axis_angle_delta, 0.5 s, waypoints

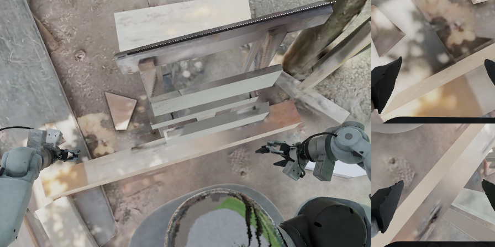R 186 -278 309, 21 54 -82, 63 57 53, 86. L 476 337 200, 23 -20 -95, -53 -85 5, 91. Camera 122 25 1492, 22 -8 -97, -36 -93 0

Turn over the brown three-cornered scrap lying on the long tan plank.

right position: 1.6 7.3 2.3; rotation: 0.33 -0.56 0.76 12.8; gripper: 8.7
left position: 9.3 8.1 -3.6; rotation: 0.07 -0.08 0.99 34.9; gripper: 9.2
